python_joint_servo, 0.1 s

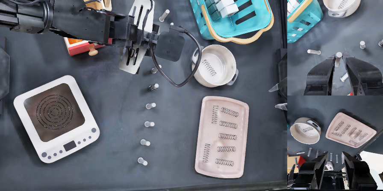R joints 15 -42 50 2 53 -2, -71 -239 175, -14 45 -88, -96 -29 0, 32. L joints 8 0 38 19 9 9, 69 32 114, 15 -67 -73, -91 20 -37, 10. Camera -120 202 715, 10 -22 -97, -3 -97 22
right.servo_j([0.259, -0.736, 0.877, 0.033, 0.917, -0.042])
right.gripper.move(0.032)
left.servo_j([0.137, -0.001, 0.658, 0.339, 0.159, 0.164])
left.gripper.move(0.010)

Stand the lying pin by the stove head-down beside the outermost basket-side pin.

left.servo_j([0.209, 0.047, 0.682, 0.257, -0.022, 0.102])
left.gripper.move(0.000)
